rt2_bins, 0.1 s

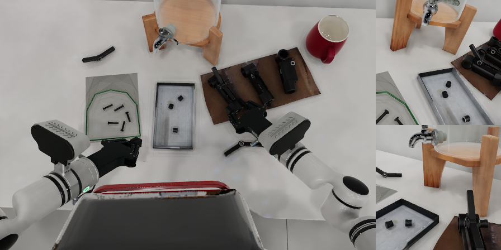R 386 -139 22, 72 49 -49, 56 -83 0, 30. L 280 95 97, 54 -53 -65, -48 -83 29, 2. Camera 105 -15 796, 29 0 -96, -1 -100 0

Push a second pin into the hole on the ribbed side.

0 128 128 128 127 128 128 73 128 128 128 128 128 128 248
